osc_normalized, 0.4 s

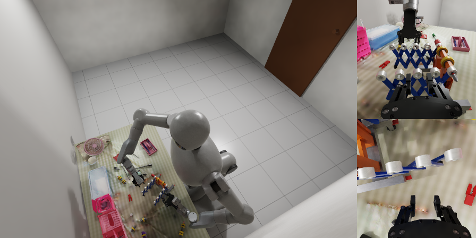R 361 -150 99, -16 43 -89, 96 26 -5, 33. L 238 31 153, 46 -88 -10, -89 -46 2, 27. Camera 327 463 1615, -26 -56 -79, -90 43 0

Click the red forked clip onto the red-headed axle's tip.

[0.242, 0.078, -0.114, -0.268, -0.050, -0.157, 0.02, 0.000, 0.001, 0.000, 0.000, 0.000, 0.000, 0.18]
